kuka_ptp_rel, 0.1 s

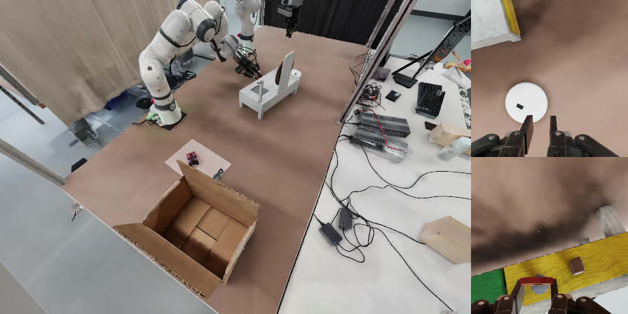R joints 51 47 32 -100 -92 96 -24, 351 53 101, 88 -14 -45, 28 92 26, 33. L joints -17 -13 -7 -132 -2 119 96, 429 339 289, -1 0 -100, -88 48 1, 22. Camera 853 -1111 864, -31 50 -81, 86 51 -2

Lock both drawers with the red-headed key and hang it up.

R: PTP_REL {A1 -0.17, A2 -0.52, A3 -0.31, A4 -2.15, A5 -3.17, A6 0.32, A7 7.74}
R: GRIP(0.4)
L: GRIP(21.7)
